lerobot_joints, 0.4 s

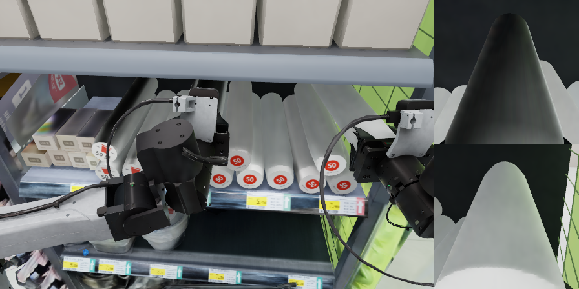R joints 61 62 75 -9 53 -4, 263 -207 179, 99 14 3, 14 -99 2, 50. L joints -71 92 94 8 -71 11, 280 80 179, 100 0 6, 0 -100 -2, 49. Camera -175 17 469, 79 7 -61, 8 -100 0
{"right_j1.pos": 61.0, "right_j2.pos": 62.3, "right_j3.pos": 74.6, "right_j4.pos": -9.0, "right_j5.pos": 52.9, "right_j6.pos": -3.8, "right_grip.pos": 51, "left_j1.pos": -70.9, "left_j2.pos": 91.5, "left_j3.pos": 93.6, "left_j4.pos": 8.3, "left_j5.pos": -70.7, "left_j6.pos": 11.1, "left_grip.pos": 50}

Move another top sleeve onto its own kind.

{"right_j1.pos": 61.0, "right_j2.pos": 62.3, "right_j3.pos": 74.6, "right_j4.pos": -9.0, "right_j5.pos": 52.9, "right_j6.pos": -3.8, "right_grip.pos": 31, "left_j1.pos": -58.6, "left_j2.pos": 68.2, "left_j3.pos": 72.9, "left_j4.pos": -0.3, "left_j5.pos": -56.7, "left_j6.pos": 3.4, "left_grip.pos": 30}
